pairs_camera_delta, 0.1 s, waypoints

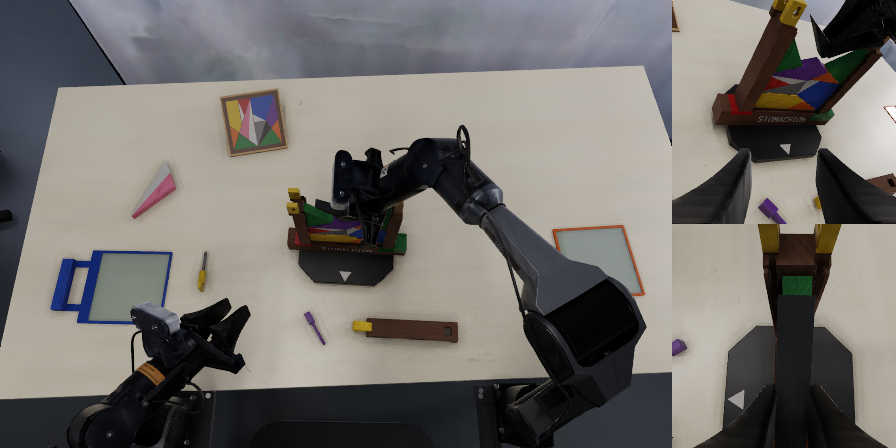R 17 -22 781, -51 29 81, 7 -93 37, 15. L -155 130 698, 55 -54 64, 81 17 -56, 33. Camera 907, -1 -37 -93

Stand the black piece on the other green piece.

R: position x=-9 y=-3 z=+2 rotation rx=+0.5 ry=-0.9 rz=+0.2 grip=-15 | L: position x=-4 y=-5 z=-1 rotation rx=+2.2 ry=-1.8 rz=-0.8 grip=+1
